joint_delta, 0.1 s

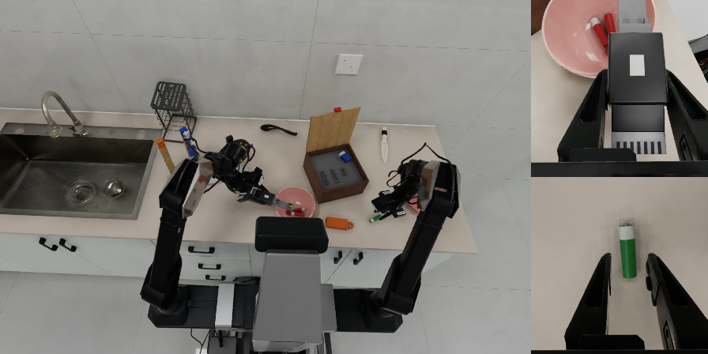R joints -16 133 -80 53 14 -131, 311 -380 45, -15 34 -93, 92 40 0, 26. L joints -25 128 -84 31 -54 80, 319 50 138, -21 -79 -58, -94 32 -10, 37. Camera -172 47 1051, 53 0 -85, 2 -100 2

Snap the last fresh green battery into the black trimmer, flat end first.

R478566395607528425501 L500500500500500500463
